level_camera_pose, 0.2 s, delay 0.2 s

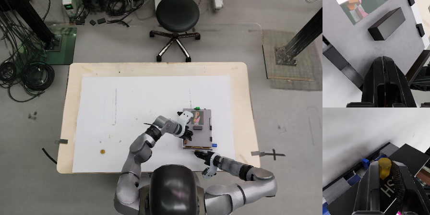R 180 1066 119, -65 67 36, -71 -71 3, 13. L 151 1033 209, 64 76 -4, 63 -56 -54, 0. Camera 1115, 1 95 31, 100 -1 0
R545767280435567536429429503013 L538758302564576496563444446000

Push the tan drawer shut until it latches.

R545766285435566538429429503000 L536761301562578495565445447000
